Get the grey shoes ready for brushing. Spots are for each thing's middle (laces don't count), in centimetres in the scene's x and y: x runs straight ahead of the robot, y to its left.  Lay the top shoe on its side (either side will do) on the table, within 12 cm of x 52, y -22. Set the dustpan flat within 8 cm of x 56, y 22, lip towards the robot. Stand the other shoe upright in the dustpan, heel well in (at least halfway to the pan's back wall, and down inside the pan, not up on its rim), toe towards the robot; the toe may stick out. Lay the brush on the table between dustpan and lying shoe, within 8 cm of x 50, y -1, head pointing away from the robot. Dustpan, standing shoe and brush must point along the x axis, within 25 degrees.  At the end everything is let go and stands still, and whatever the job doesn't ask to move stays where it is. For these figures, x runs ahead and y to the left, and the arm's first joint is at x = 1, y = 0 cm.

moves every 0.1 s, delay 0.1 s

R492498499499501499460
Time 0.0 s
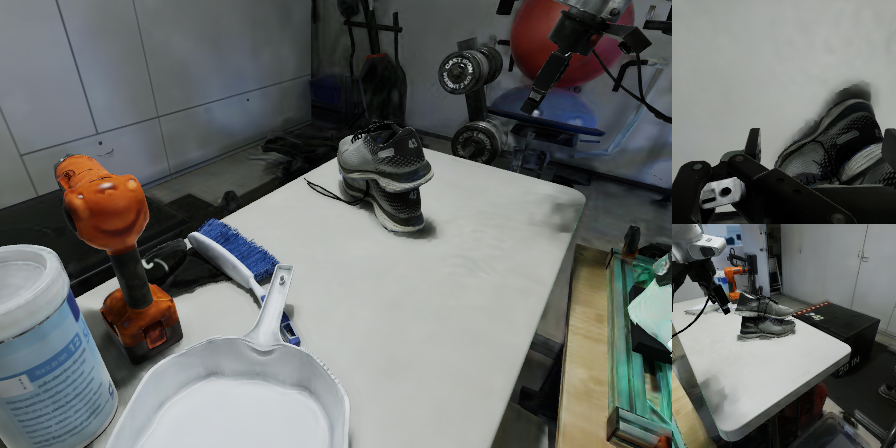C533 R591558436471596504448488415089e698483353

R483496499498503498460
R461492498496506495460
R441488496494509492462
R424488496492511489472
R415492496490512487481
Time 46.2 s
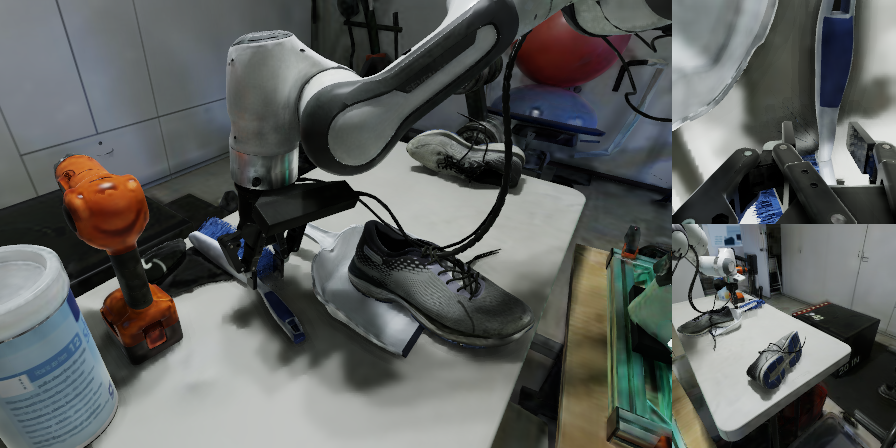C533 R476608370495600496424493435045e592502388

R495513497
R495508498500500503495
R495505498500500503495
R496504498500500503460
R496503498500500503460
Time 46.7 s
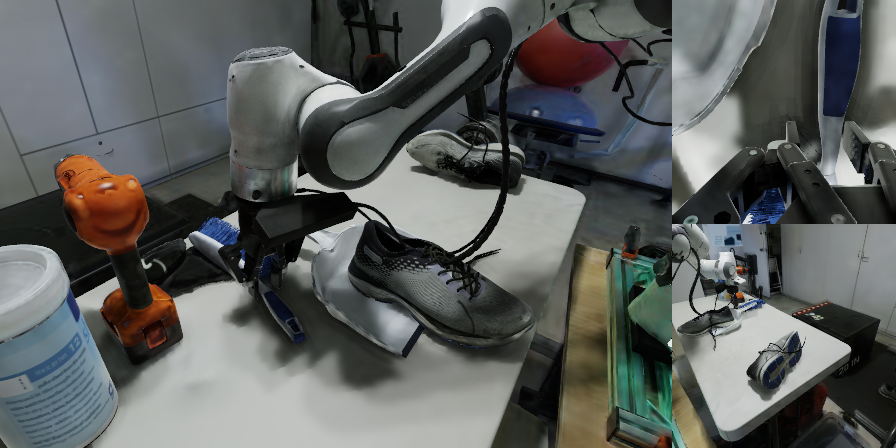C533 R476611370495600495424493435038e590503388

R496503498500500503463
R497504499500500502473
R499504499500500501483
R500503500500500501485
R501503500500500500485
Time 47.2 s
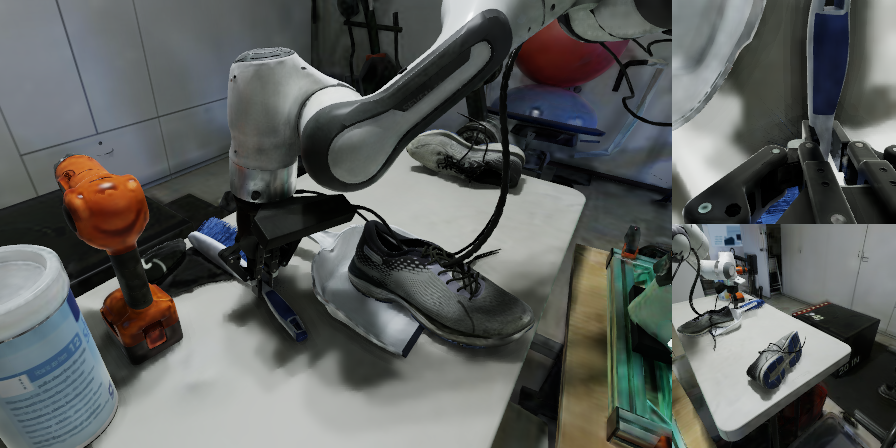C533 R474611369493600495424491435016e590503387

R502503500500500500485
R502503500
R502503500
R502503500
R502503500
R502503500
R502503500
R503498500
R503493499
R504480499
R505467498
R508447500
R511431500500499498490
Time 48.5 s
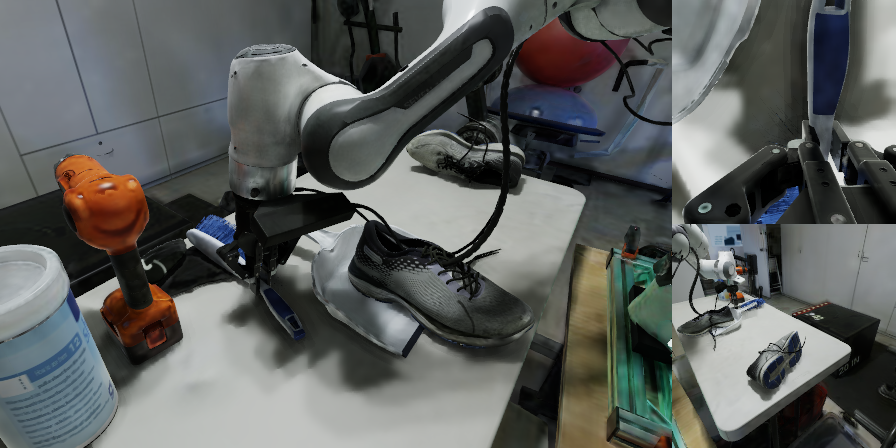C533 R473609369491600496425490435016e591502387

R520419509500497497490
R526414517499496496490
R536423533499494496490
R544435547498493495490
R555455557498492495490
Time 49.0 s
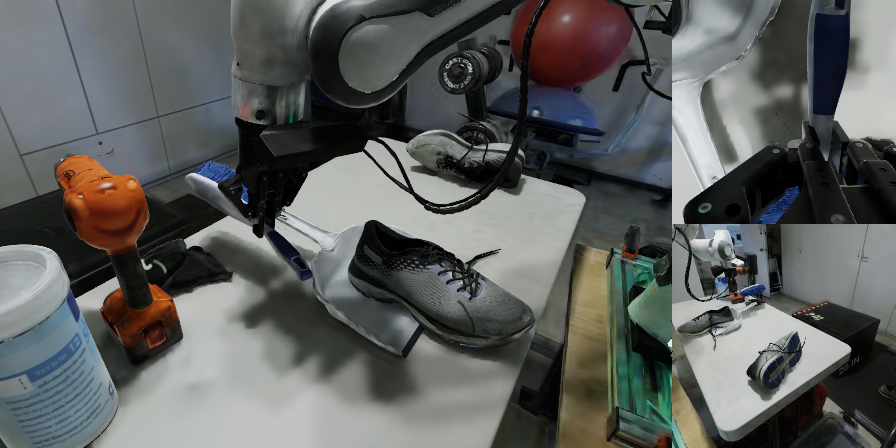C533 R477584376491600498425492434016e600492387

R563471560498492495490
R569483560499491495490
R573489558499491496490
R575494553499491497490
R575497548499491498490
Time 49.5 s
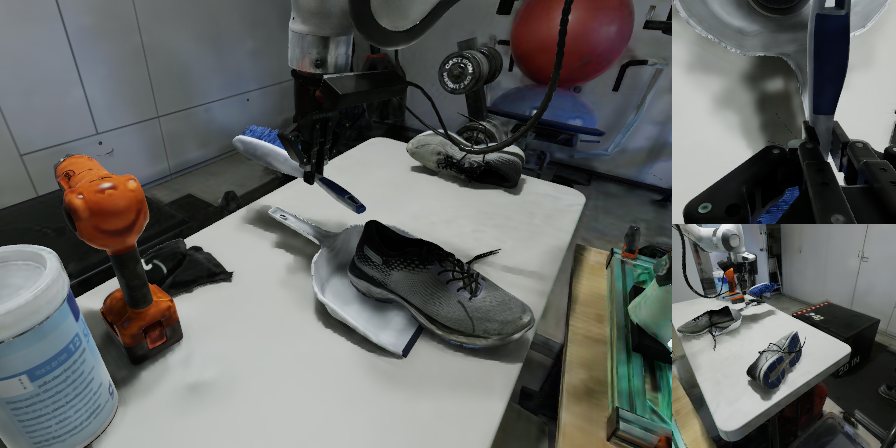C533 R496577402496600499429496430016e614481390

R579504539500492499490
R581510531500492500490
R584515525500491500490
R586517522500491500490
R585519521500491500490
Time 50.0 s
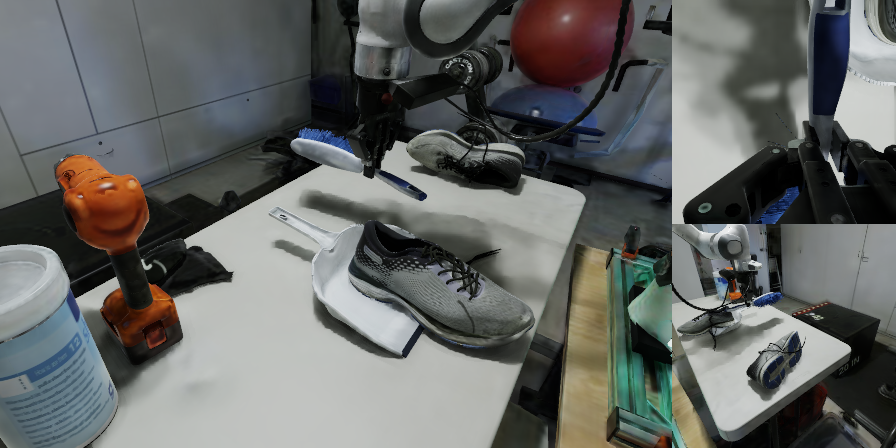C533 R523584420500600499434499425016e629473388

R582519521500492501490
R574527518500492501490
R567535516500492501490
R552540511500492501490
R538541507500493501490
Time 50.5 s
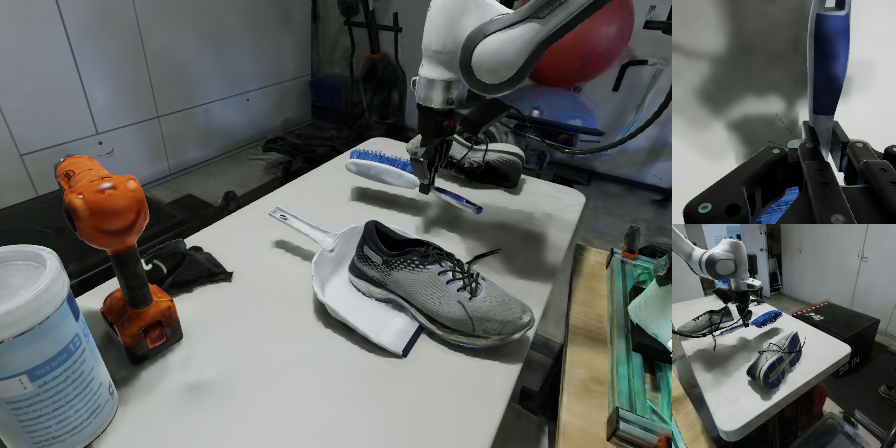C533 R552598430502600500438501421016e640470383

R521532503500494501490
R508524502500494501490
R499514502500495501490
R495507503500495501490
R494501504500496501490
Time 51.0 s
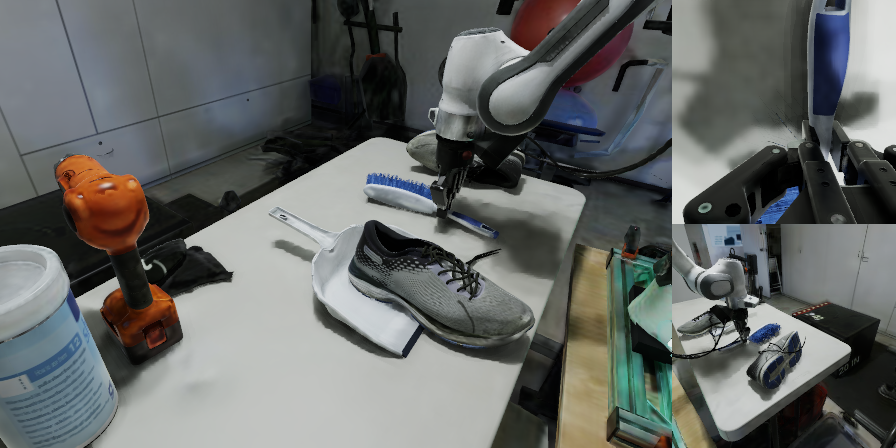C533 R561611430501600500440501420016e639470385

R495498504500496501490
R495497504500496500490
R496497504500496500490
R496497504500496500490
R496497504500496500490
R495497503500496500490
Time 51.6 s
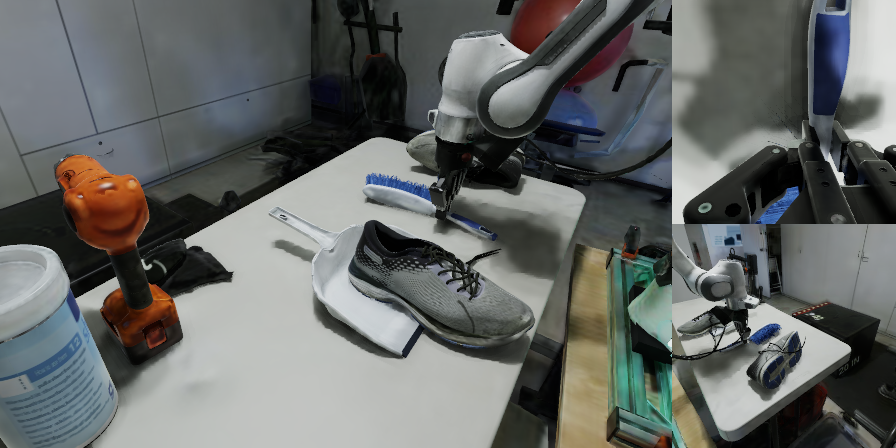C533 R560611431501600500441501419016e638470386

R495497503
R495497501
R497498500
hold
hold
